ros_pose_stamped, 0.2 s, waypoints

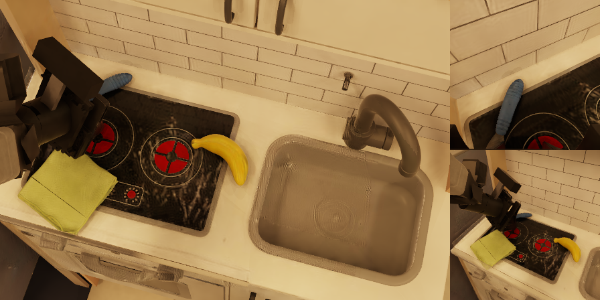R 423 104 20, 69 -29 -66, -44 -90 -7, 45. Camera 100 -195 915, 35 9 -93, 26 -96 0
pose: {position: {x: 0.4234, y: 0.1039, z: 0.0198}, orientation: {x: 0.884, y: -0.219, z: 0.409, w: 0.063}}
gripper: {position: 0.0450}

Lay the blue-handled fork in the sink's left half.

pose: {position: {x: 0.4402, y: 0.1105, z: 0.0518}, orientation: {x: 0.858, y: -0.233, z: 0.456, w: 0.042}}
gripper: {position: 0.0455}
